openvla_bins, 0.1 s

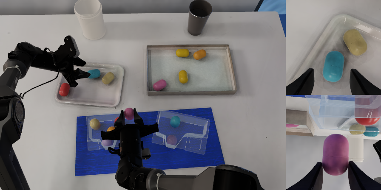R -42 60 786, -8 -64 77, -99 15 3, 31. L -211 -93 916, 61 10 79, 37 84 -39, 45. Camera 855, -1 -42 -91

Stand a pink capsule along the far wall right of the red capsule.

128 128 128 128 128 128 67 128 128 128 128 128 128 118
